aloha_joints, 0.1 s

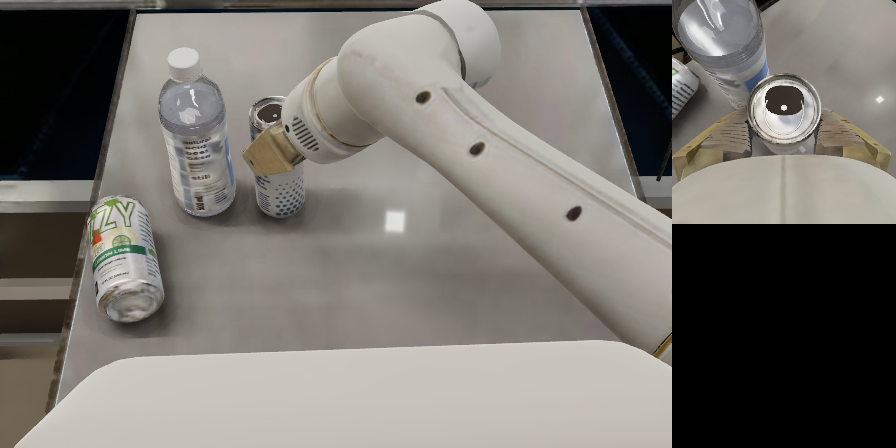R joints 4 17 34 69 -3 57 -10, 651 45 90, 47 47 -75, 71 -70 0, 55. Camera -5 12 756, 64 -3 -77, -4 -100 0
[0.067, 0.301, 0.594, 1.197, -0.048, 1.000, -0.167, 0.32]

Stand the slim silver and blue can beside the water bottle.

[0.066, 0.300, 0.594, 1.198, -0.048, 1.001, -0.166, 0.31]
